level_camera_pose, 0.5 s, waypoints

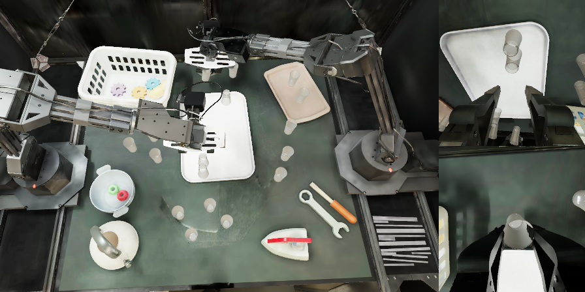R -38 781 616, -15 95 28, 99 14 5, 31. L -50 737 327, 11 95 30, -99 10 6, 45. Camera 842, 0 91 41, 100 0 0
R490695404485595528599514505031 L487684332511595530401510506045

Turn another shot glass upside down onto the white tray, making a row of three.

R493677401453585524588547506026 L472660350546578542415526545046
